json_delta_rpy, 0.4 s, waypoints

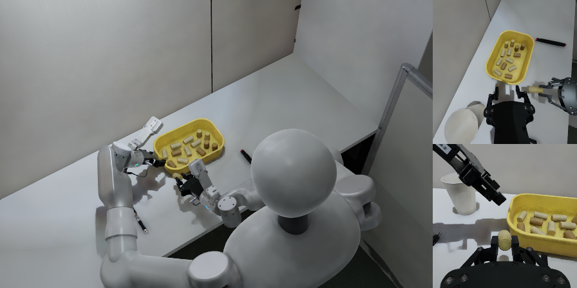R 474 80 99, 92 18 -34, 20 -98 1, 18. L 577 122 125, 28 -58 -76, -90 -43 0, 49. Camera -460 494 1695, 51 -30 -81, -51 -86 0

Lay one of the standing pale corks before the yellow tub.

{"right": {"position": {"x": -13.5, "y": 12.5, "z": -54.9}, "rotation": {"roll": 0.4, "pitch": 1.4, "yaw": -10.9}, "grip": 0.19}, "left": {"position": {"x": 0.1, "y": 0.1, "z": 0.0}, "grip": 0.67}}
